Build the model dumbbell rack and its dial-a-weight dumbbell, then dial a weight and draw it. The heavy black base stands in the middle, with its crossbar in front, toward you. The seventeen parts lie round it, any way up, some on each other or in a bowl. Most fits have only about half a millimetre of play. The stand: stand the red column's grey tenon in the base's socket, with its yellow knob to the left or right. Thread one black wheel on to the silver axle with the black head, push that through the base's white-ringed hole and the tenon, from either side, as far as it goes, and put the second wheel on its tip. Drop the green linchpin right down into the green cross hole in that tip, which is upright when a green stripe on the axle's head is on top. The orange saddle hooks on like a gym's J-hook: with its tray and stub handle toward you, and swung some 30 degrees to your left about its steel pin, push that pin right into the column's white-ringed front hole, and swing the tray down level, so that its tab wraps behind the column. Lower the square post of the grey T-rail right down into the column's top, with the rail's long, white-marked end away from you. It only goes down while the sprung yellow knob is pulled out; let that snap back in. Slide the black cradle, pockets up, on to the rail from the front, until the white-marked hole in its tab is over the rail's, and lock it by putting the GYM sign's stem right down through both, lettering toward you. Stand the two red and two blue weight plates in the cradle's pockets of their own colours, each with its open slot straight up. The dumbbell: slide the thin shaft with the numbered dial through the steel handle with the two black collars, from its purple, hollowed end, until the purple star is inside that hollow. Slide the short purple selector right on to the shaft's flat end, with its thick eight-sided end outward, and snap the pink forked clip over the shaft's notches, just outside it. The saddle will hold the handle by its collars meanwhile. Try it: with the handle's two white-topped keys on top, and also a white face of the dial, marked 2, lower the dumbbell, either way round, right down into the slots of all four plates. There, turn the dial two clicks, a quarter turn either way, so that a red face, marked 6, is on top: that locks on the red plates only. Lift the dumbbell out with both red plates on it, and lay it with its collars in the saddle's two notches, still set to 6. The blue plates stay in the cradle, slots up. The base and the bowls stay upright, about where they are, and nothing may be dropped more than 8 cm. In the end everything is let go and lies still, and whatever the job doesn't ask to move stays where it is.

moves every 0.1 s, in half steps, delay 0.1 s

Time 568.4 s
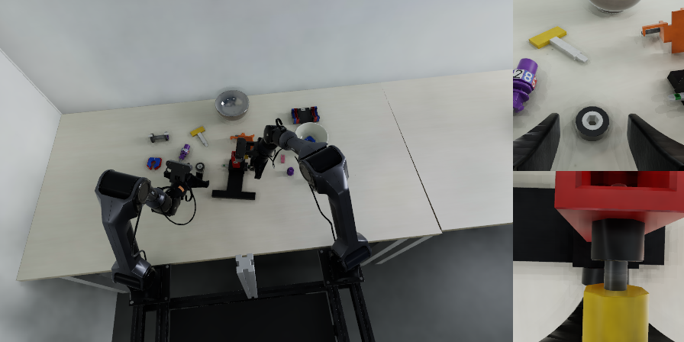C562 R490745386467594501506501600015 L438737382524549584596500473053

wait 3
L503508507
L508518514
L509524522
L511526528
L514514523
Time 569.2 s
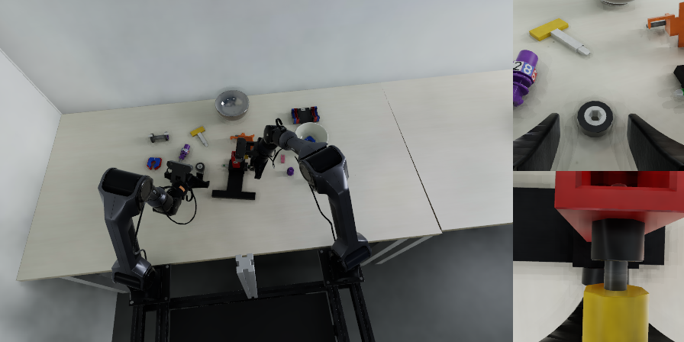C562 R490745386467594501506501600015 L438741383523551583597500474053

L513512521
L513510521
L512510523506504500500
L511508521506504500500
L511506521
